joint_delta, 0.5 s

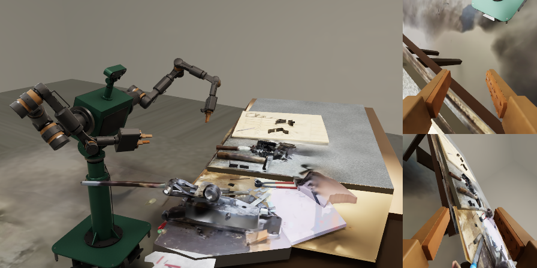R joints 65 48 95 123 -77 -52 -58, 508 -223 165, 66 74 -13, 51 -32 80, 41. L joints -80 40 78 -84 19 -72 -23, 571 433 71, -2 -52 -85, -52 73 -44, 33. Base. Camera 1321 -1620 774, -34 88 -34, 93 36 0

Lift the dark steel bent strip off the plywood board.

R312696734440814450598499 L458619612606555447332499 B500500500
